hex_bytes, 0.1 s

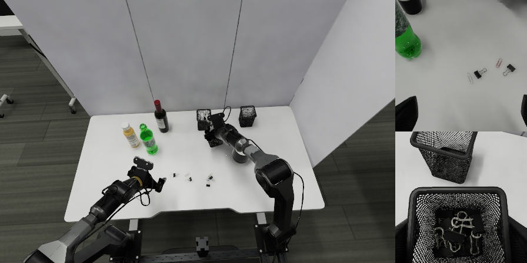R 67 916 568, -20 80 57, 95 1 32, 76. L -205 859 321, 26 79 55, 90 0 -43, 99. Camera 1040, -2 85 53, 100 2 0

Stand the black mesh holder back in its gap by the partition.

87C8D88477A68078718B7800800800800800800004
